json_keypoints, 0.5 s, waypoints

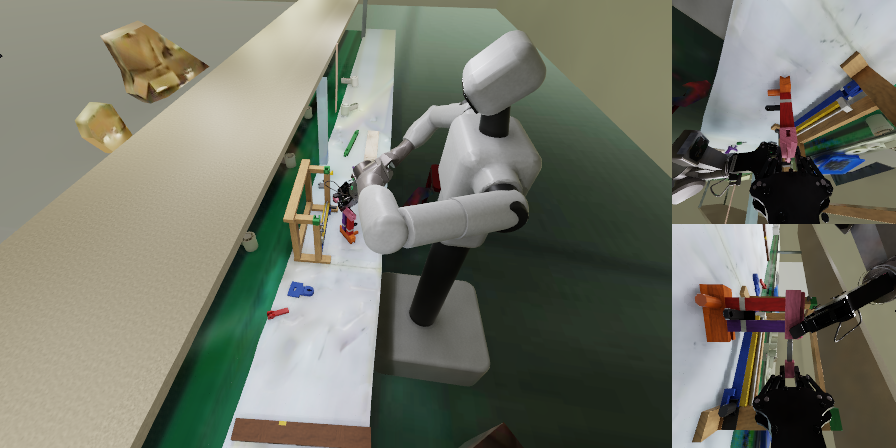R 438 -102 131, 66 75 -2, 1 2 100, 16. L 393 -42 141, 32 -38 -87, 78 63 1, 22. Camera 303 798 906, 10 -70 -71, -99 -15 0
{"right": {"points": [358.9, -192.9, 133.4, 437.6, -102.7, 113.4, 437.9, -102.1, 149.1]}, "left": {"points": [355.0, 3.6, 245.5, 409.2, -29.2, 141.5, 376.8, -55.5, 141.3]}}

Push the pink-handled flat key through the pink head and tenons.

{"right": {"points": [347.8, -180.7, 133.6, 426.0, -90.0, 117.2, 426.3, -89.6, 145.8]}, "left": {"points": [354.7, 3.3, 245.6, 400.5, -36.3, 141.4, 385.0, -48.9, 141.3]}}
